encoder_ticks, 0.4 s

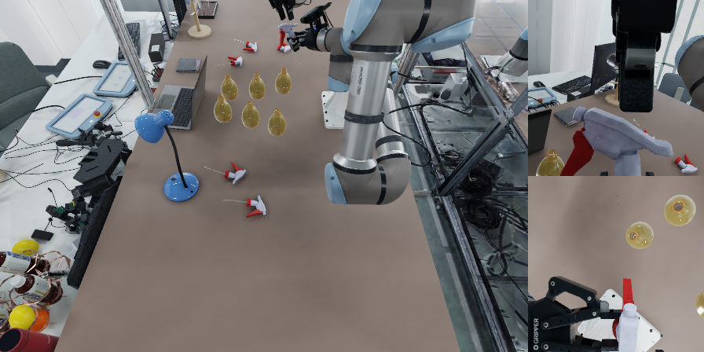R joints 43 -19 110 -148 141 16, 327 8 462, -35 18 -92, 56 -75 -36, 49. L joints -5 -109 -132 -138 -59 -28, 298 25 392, 56 -74 -38, -73 -66 19, 35. Camera 368 1117 1009, 3 -58 -82, -100 -3 -1
2536,1830,3298,363,3648,2226,49,1996,810,550,476,1379,1729,35

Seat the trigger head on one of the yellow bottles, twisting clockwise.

2536,1831,3297,363,3648,2226,49,1985,797,538,500,1370,1724,16
